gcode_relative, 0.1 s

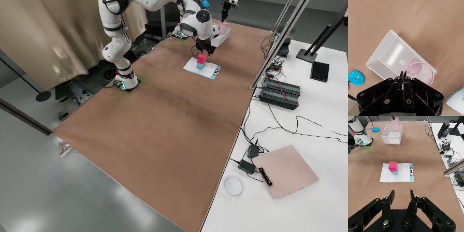R 559 -201 309, -2 53 -85, 100 3 -1, 52. L 421 625 217, -6 -2 -100, 61 -80 -2, 5. Camera 857 -1151 898, -30 48 -82, 86 51 -1

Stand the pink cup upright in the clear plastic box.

T1 G91 G1 X0.0 Y0.0 Z0.0 A0.0 B0.0 C0.0 S52.5
T2 G91 G1 X-11.1 Y5.2 Z-2.1 A0.0 B-0.1 C2.3 S0.0
